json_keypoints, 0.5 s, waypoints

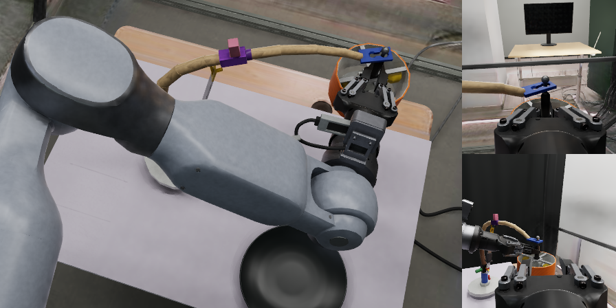R 571 -251 378, 44 89 -12, 90 -44 7, 45. L 645 -57 317, 96 -6 -28, -6 -100 -1, 15. Camera 156 30 983, 37 12 -92, 32 -95 0
{"right": {"points": [518.0, -357.6, 392.5, 541.9, -236.7, 376.3, 600.1, -265.0, 380.7]}, "left": {"points": [529.6, -50.3, 350.4, 643.7, -74.5, 317.1, 645.8, -40.0, 317.5]}}

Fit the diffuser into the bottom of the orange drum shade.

{"right": {"points": [518.0, -357.6, 392.4, 541.6, -236.6, 376.2, 600.4, -265.2, 380.7]}, "left": {"points": [523.6, -39.1, 349.9, 638.5, -55.0, 317.7, 639.6, -35.0, 318.0]}}
